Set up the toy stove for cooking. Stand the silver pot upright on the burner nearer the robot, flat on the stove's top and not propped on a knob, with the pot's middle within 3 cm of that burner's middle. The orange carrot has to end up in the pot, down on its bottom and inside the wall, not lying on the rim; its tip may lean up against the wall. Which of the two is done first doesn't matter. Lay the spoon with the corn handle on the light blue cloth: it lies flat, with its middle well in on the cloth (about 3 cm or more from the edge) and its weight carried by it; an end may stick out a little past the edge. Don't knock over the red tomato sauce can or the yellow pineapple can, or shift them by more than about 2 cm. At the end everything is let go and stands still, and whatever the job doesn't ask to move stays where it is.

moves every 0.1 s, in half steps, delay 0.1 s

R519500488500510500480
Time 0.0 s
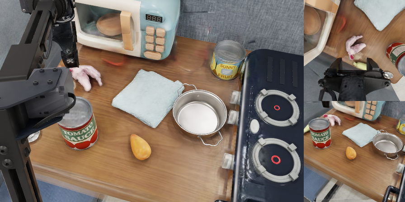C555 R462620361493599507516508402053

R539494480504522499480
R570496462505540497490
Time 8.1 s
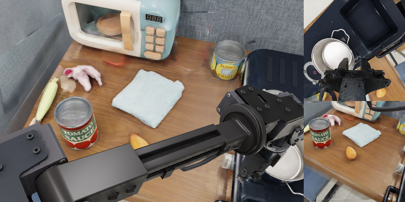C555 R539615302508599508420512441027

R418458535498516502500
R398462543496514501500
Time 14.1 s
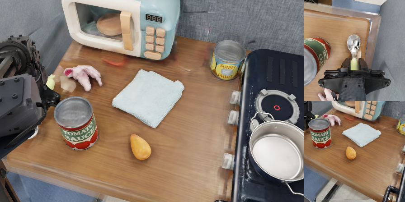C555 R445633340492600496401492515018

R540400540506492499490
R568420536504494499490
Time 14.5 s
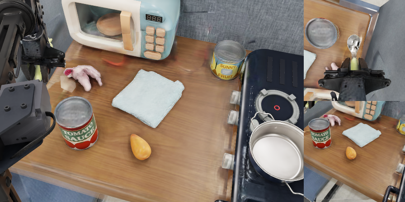C555 R452616346490599497401490504018

R613486515503494497490
R621512509501494496490
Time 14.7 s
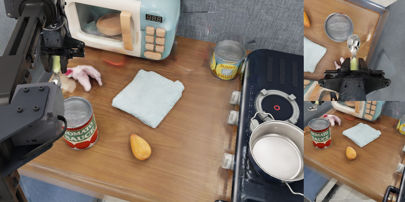C555 R461614348489599498401489499018

R622528505500492498490
R619544498500492498490
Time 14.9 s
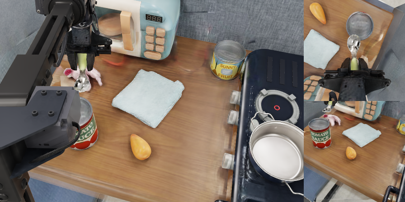C555 R472614349489599499401489494018

R615558497501494496490
R600564494499494496490
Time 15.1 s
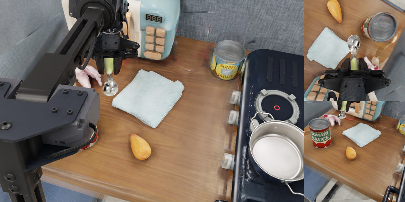C555 R483619350489599500401489489018

R588566491497494497490
R561562491497494497490
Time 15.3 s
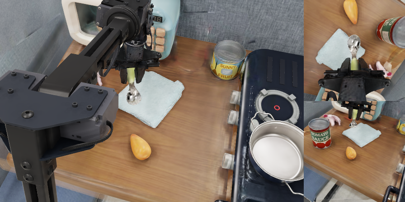C555 R491625349490599499402490485018

R541556493498498498490
R522542495
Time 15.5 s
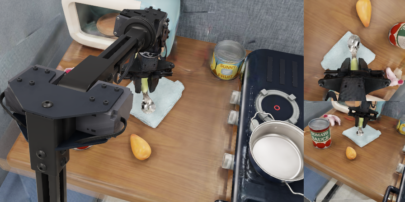C555 R496631349490599499402490483018

R515530495
R513514497
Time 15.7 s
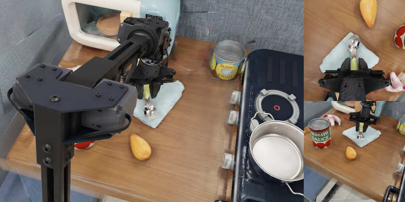C555 R497635349490599498402490482018

R513504497
R515500499
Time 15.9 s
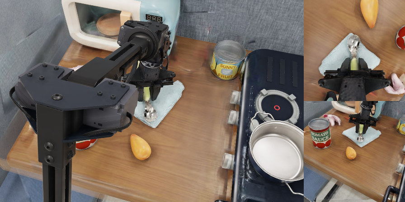C555 R497636349490599498402490482018

R515500499
R513500499
R513500499
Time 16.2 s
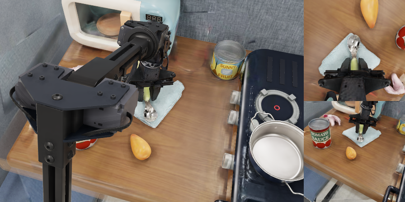C555 R497637349490599498402490483018

R511500498
R506500499
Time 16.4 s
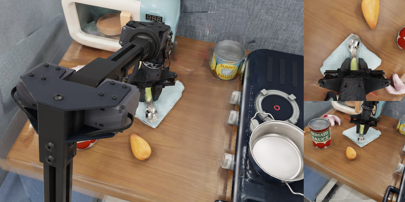C555 R498637348490599498402490483018

hold
hold
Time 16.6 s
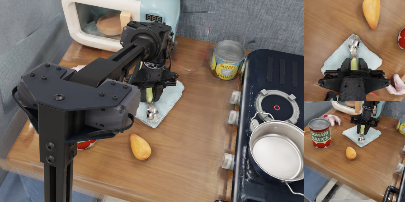C555 R498637348490600498402490483018

hold
R502500500500500500536
R500500500500500500536
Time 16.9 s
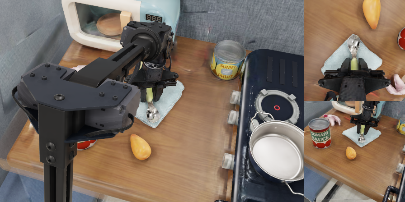C555 R498637348490600498402490483021

R500500498500500500527
R500500500500500500508
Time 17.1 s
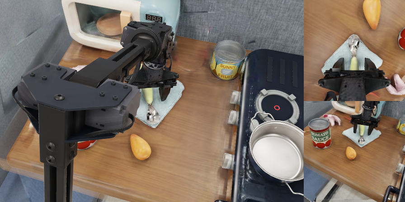C555 R498637348490600498402490483048

R502474502
R502452500
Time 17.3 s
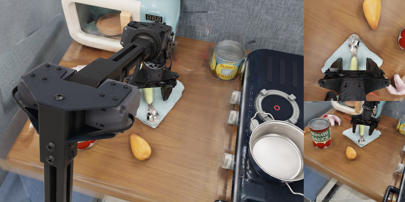C555 R498637348490600498402490483052

R502444492500496498500
R501440486503492497500
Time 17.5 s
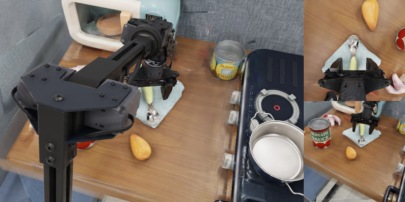C555 R498634348490599496402490483052

R494452452503486497500
R489466422501482494500
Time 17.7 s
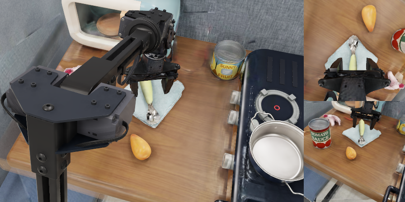C555 R498628346492600498403491479052

R483480400502480492500
R481492393504476493500
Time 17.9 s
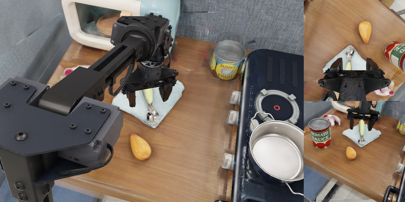C555 R497626337494600497404493471052

R484504408503480495500
R489512430503486495500
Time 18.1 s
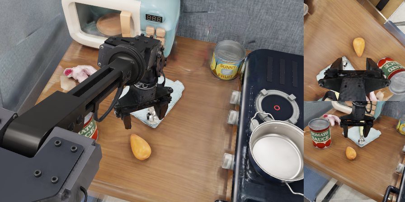C555 R495626326496600498407495463052

R493526459501492496500
R498536483502496498500
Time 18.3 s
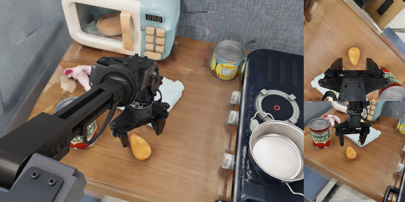C555 R494628321498600498409497459052

R499524494
R499506496
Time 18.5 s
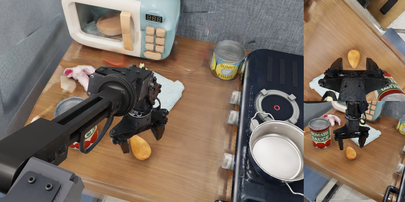C555 R494630320499600501410499457052

R497502497
R498502498
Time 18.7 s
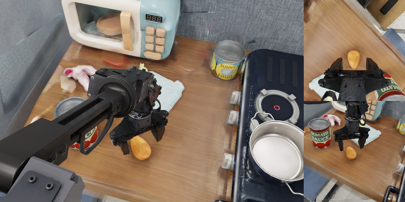C555 R494630320499600501410499457052

hold
R498502498
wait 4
R500516498
R500528498
R500530498
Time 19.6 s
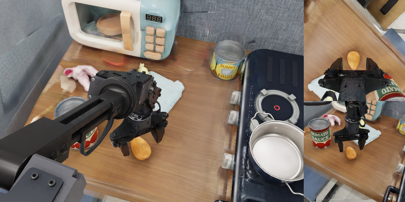C555 R494632319499600501410499457052

R500522500
R500518500
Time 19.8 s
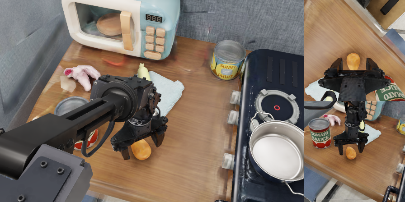C555 R494635319499600500410499457052

R502516500
R502514500
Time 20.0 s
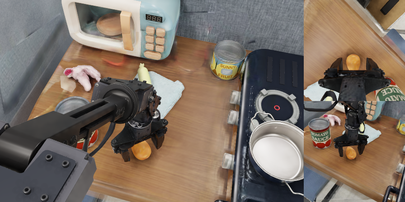C555 R494637319499600500410499457052

R502514500
R502514500
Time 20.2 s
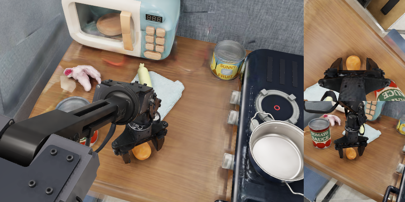C555 R495638319499600500410499457052

R500510500
R500504500
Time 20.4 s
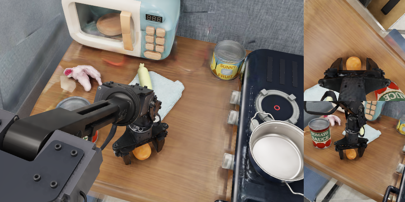C555 R495640319499600500410499457052

hold
hold
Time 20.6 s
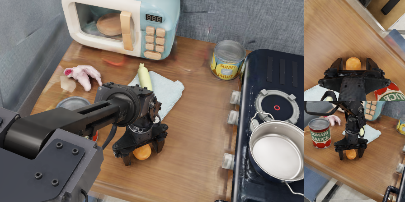C555 R495640319499600500410499457052

hold
R500500502500500500460
R500500502500500500460
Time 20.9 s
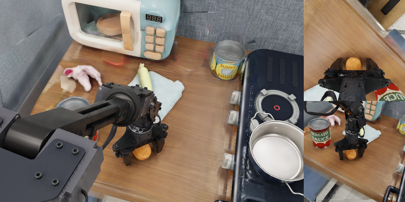C555 R495640319499600500410499457045

R500500502500500500462
R500500500500500500471
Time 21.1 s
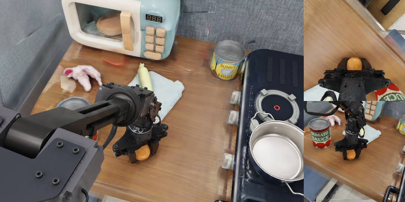C555 R495640319499600500410499457029

R502500500500500500472
R500500500500500500472
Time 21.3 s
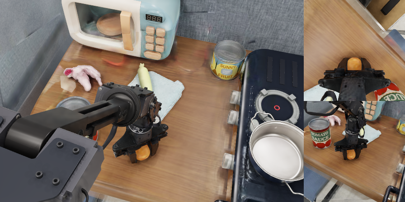C555 R495640319499600500410499457028

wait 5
R500478500
R500456500
R518446494
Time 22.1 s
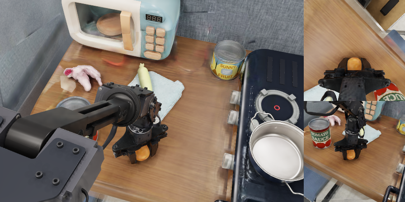C555 R494639318498600498410497457028

R538436496
R564430488
